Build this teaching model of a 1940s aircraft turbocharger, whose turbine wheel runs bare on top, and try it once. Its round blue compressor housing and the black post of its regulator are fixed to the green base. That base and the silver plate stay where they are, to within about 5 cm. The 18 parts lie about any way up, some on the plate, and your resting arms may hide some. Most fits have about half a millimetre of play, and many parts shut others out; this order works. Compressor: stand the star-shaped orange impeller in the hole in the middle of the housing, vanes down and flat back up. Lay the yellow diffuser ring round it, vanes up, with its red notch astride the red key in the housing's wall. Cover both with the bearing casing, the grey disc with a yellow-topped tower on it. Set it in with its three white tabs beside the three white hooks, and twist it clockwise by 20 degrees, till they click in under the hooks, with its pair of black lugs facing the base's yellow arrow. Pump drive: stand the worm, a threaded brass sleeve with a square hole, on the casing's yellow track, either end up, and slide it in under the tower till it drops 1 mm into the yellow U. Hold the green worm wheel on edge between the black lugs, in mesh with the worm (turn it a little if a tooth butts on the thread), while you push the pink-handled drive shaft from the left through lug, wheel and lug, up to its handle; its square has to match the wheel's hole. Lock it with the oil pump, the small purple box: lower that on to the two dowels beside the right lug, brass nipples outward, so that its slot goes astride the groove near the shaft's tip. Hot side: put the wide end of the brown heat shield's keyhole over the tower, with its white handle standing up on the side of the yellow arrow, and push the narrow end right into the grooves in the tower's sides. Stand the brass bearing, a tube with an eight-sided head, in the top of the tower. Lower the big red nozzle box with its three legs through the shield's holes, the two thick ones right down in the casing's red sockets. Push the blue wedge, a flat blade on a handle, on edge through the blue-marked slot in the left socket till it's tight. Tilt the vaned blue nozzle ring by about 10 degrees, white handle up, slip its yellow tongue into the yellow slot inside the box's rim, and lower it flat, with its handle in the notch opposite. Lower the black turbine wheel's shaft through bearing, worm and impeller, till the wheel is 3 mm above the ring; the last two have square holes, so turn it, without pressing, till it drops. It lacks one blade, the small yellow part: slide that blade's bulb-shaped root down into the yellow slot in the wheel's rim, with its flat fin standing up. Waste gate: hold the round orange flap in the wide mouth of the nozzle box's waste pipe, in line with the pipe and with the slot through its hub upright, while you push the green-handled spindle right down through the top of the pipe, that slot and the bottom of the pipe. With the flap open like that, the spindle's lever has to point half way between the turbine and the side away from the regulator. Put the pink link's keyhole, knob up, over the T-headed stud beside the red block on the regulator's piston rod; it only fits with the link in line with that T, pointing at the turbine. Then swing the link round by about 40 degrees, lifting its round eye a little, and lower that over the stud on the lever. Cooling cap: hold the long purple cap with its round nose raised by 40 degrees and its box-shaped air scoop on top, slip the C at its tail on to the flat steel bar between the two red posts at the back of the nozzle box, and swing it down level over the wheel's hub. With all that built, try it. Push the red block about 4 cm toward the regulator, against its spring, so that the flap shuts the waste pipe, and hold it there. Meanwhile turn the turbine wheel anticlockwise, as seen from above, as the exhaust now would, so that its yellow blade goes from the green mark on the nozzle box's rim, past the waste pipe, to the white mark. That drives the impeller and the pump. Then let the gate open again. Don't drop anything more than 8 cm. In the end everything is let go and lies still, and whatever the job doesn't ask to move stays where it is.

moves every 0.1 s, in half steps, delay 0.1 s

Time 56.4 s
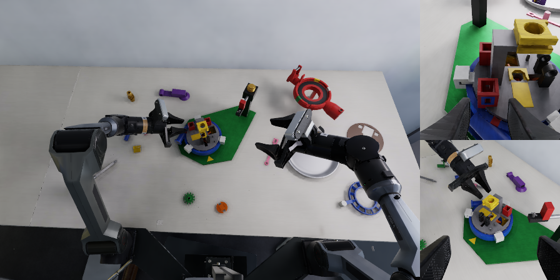C565 R537647321427548548555500584079 L476699353583550526530499405033

L406502569502442502500
L365504590502420502500
L330510584498408504500
L314514569494406504500
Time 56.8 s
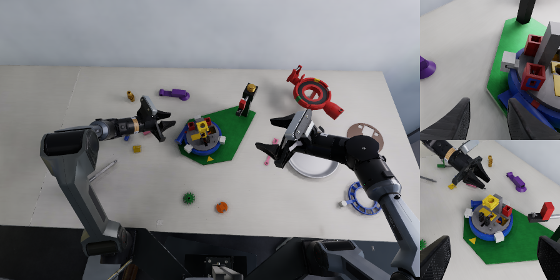C565 R537647321427548548555500584079 L458700364567551554563499422033

L315518554492414502505
L320520548494422502505
L341518565500438502500
L358520580504450504500
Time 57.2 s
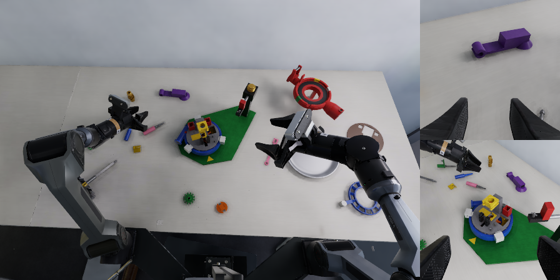C565 R537647321427548548555500584079 L430701372537553576591498458037

L398520578506468502500
L429518562506480502500
L464514536504490502500
L481512519
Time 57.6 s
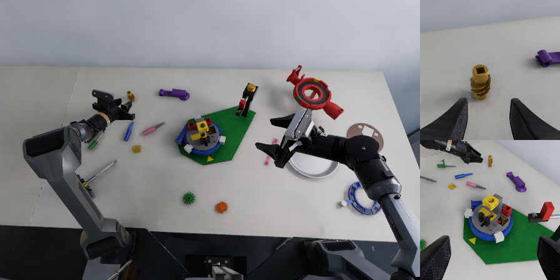C565 R537647321427548548555500584079 L417703383526550583596500470037

L490510509
L492508506
L492508506
L492508506
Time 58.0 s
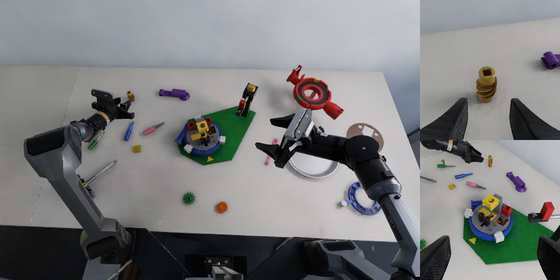C565 R537647321427548548555500584079 L416704383525550583596500471037

L494508504
L496506502
hold
hold
